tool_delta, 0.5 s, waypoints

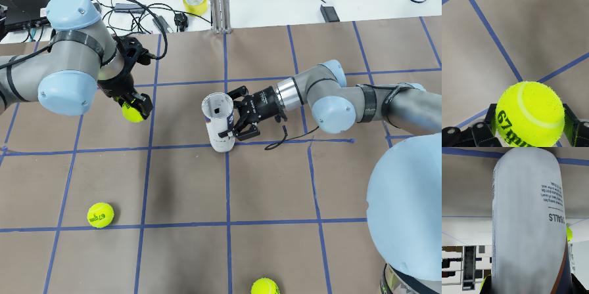R -50 668 368, -92 34 -18, 20 0 -98, 73. L -265 627 391, 0 100 0, 88 0 -48, 66. Camera 799, -6 91 41, 100 6 0

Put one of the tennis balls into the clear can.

R504502501500500501460 L574684385500500500460
